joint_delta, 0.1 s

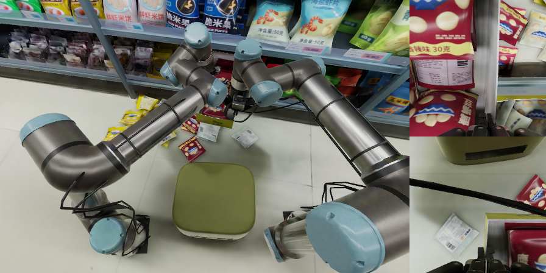R joints 107 -88 92 -94 -90 32, 443 -111 295, 0 1 -100, 26 97 1, 4. L joints 44 -72 76 -114 -79 -29, 623 -1 328, 38 -11 -92, 27 96 0, 4. Camera -39 23 1003, 46 0 -89, -4 -100 -2

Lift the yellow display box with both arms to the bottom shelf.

R495510503487499495499 L505515495492499505498
